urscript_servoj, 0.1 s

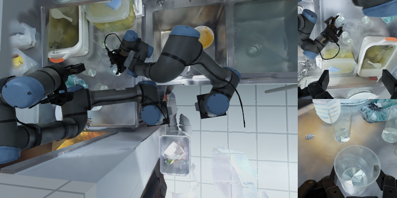R joints -35 -130 -101 -11 136 -54, 354 419 453, -39 68 -62, 87 50 -1, 64. L joints 0 -142 58 2 -63 89, 253 413 955, 45 12 -88, 0 99 14, 88. Camera 13 -7 1575, 8 19 -98, -16 -97 -20
servoj([-0.6084, -2.2697, -1.7574, -0.1927, 2.3673, -0.9343]) # right
rq_move(70) # right
servoj([0.0038, -2.4818, 1.0187, 0.0279, -1.1033, 1.5589]) # left
rq_move(0) # left

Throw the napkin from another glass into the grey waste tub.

servoj([-0.6096, -2.2767, -1.7545, -0.1875, 2.3683, -0.9348]) # right
rq_move(186) # right
